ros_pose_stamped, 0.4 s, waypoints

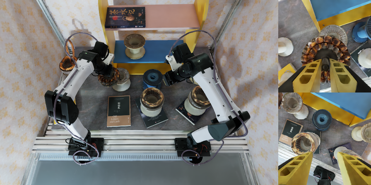R 271 -174 282, 35 16 -92, 43 -90 0, 56. L 372 182 199, 37 -12 -92, -30 -95 1, 15. Camera -177 -13 949, 48 1 -87, 0 -100 -1
right_pose: {position: {x: 0.2714, y: -0.1738, z: 0.2818}, orientation: {x: -0.956, y: -0.217, z: -0.194, w: 0.042}}
right_gripper: {position: 0.0559}
left_pose: {position: {x: 0.3722, y: 0.1823, z: 0.1993}, orientation: {x: 0.970, y: -0.147, z: 0.193, w: 0.033}}
left_gripper: {position: 0.0150}

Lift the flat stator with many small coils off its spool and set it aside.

right_pose: {position: {x: 0.2713, y: -0.1739, z: 0.2818}, orientation: {x: -0.956, y: -0.217, z: -0.194, w: 0.042}}
right_gripper: {position: 0.0562}
left_pose: {position: {x: 0.3449, y: 0.2589, z: 0.1778}, orientation: {x: 0.980, y: -0.057, z: 0.189, w: 0.014}}
left_gripper: {position: 0.0000}
